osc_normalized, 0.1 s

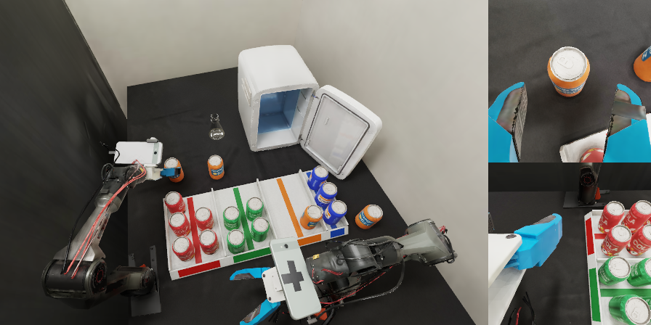R -73 -14 267, -14 81 -57, 98 19 2, 88. L 390 278 153, 61 -6 -79, -10 -100 0, 74. Camera -131 -11 971, 56 -2 -83, -1 -100 2

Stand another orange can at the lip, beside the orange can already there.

[0.000, 0.000, 0.000, 0.000, 0.000, 0.000, -0.95, 0.042, -0.006, -0.054, 0.000, 0.000, 0.000, -0.63]
